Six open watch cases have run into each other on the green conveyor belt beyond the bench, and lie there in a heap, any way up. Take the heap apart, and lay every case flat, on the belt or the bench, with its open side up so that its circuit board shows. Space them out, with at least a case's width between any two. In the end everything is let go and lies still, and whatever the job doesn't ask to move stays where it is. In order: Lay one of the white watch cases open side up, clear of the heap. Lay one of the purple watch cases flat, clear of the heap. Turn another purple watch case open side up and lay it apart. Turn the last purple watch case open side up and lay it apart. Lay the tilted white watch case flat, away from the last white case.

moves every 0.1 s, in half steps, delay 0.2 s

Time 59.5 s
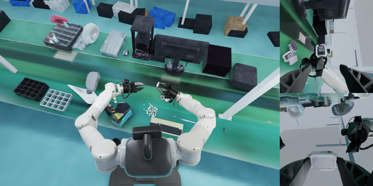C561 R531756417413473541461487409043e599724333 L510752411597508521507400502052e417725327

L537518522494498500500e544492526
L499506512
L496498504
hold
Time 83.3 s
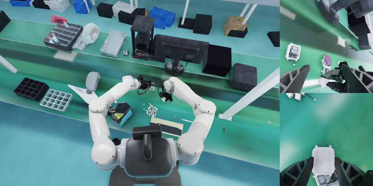C561 R550799406491600501454495588035e594713341 L523771423577557528563423486058e433708342

R494482500500500500491e502480506 L500496494496500492500
R490474501499504514490e514482497 L502494496497500490500
R490472505498510528490 L496496498497500490500
R492474506496514534490 L496498498496500492500
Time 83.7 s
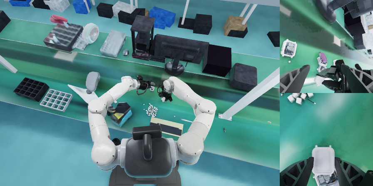C561 R548796406487599500455494589035e595712341 L523770421581553527557419488058e432709342

R490476507496512534490 L496498500496500492500
R490478507498512534490 L498496500495500490500
R488478507498514534490 L498498498495498490500
R488478505496514534490 L498496498495498490500
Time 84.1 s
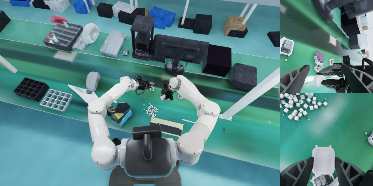C561 R545791407463593500465486593035e600712337 L522769421584548525552415491058e432711341

R488478507496514534490 L498496498498500492500
R488480507496514534490 L500496498498500492500
R488480507496514534490 L498496498495500490500
R488480507496514534490 L496498498495500490500
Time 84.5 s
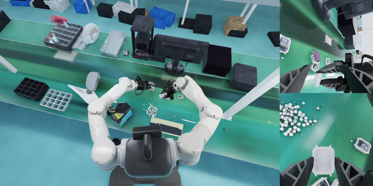C561 R542786408441580502478482596035e602715334 L523768420587543524546412493058e431712341

R488480507496512534490 L496498500496498492500
R488480507496512534490 L498496498496498492500
R488480509496514534490 L498496498497500490500
R486480507496514534490 L498496498497500490500
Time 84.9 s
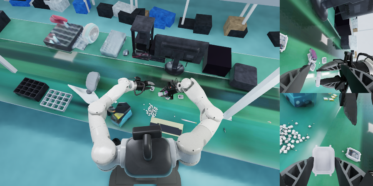C561 R539782409423563506491481598035e603718332 L522767420589538523540409496058e431714340

R486480507496514534490 L498498498496500492500
R484480507496512534490 L500496498495500490500
R484480507496512534490 L500496498495498490500
R486480505496512534490 L500498496496498492500
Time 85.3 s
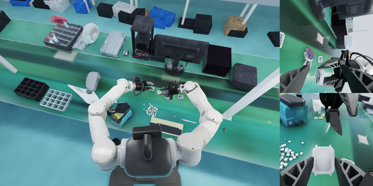C561 R535777411410542512505483598035e603723329 L522766419592532522533406499058e431715340

R488482505496512534490 L500496496498500492500
R486482505496512534490 L500496496497500490500e504498504
R486482505496512534490 L498498498496500492500e506496504
R492488502497508520490
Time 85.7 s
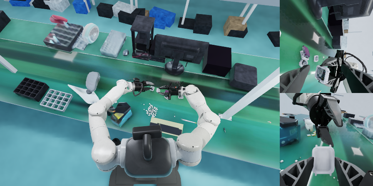C561 R532772412404519520518488598035e601728328 L522765418594526522527404502058e431716339

R492490502497508520490 L500492496498500494500
R490476507498510530490 L499486490498500492500
R486480503496512534490 L499484486495500490500
R488480505494512534490 L501482486495500490500
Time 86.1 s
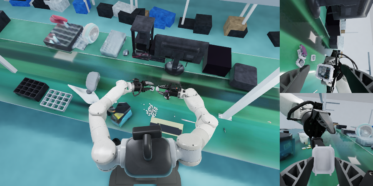C561 R530768413403501526526494596035e599732326 L521764417595523521523403504058e430716339

R488478505494512536490 L501482486497500490500
R490476505496512536490 L501482488497500490500
R492478502496512534490 L503482490495500490500
R492476502496512534490 L503480490495502490500e494490500
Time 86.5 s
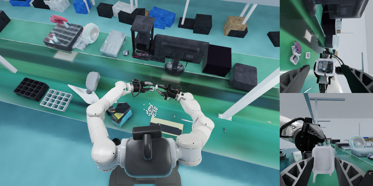C561 R528763415409477535534506594035e595738324 L521761415596517521516401506058e428716338

R494486500499508520490 L502488494e498490502
R496496498500502506490
hold
hold
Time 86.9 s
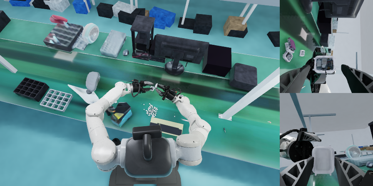C561 R527760415415465540538513592035e592742322 L521758414597513520512401508058e427716338

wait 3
L508500500
L516502501
L520504501
L518506503
L520506505
